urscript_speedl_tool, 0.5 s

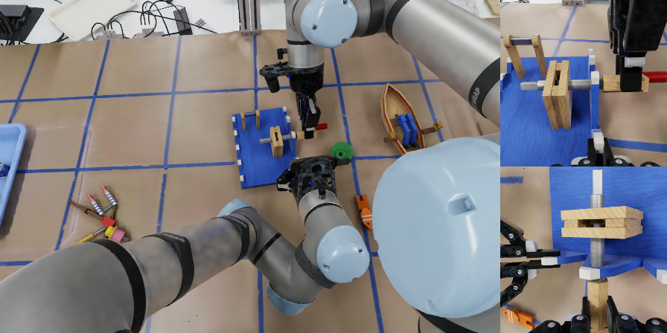R 110 630 375, 9 86 -50, -11 51 85, 18. L 83 652 296, -11 61 78, 99 0 14, 10. Camera 698, -5 91 41, 100 5 0

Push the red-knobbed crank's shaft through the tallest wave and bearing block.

speedl(in_tool([0.000, -0.001, -0.001, 0.00, 0.00, 0.00]), a=5) # right
rq_move(254) # right
speedl(in_tool([0.000, -0.001, 0.000, 0.00, 0.00, 0.00]), a=5) # left
rq_move(255) # left
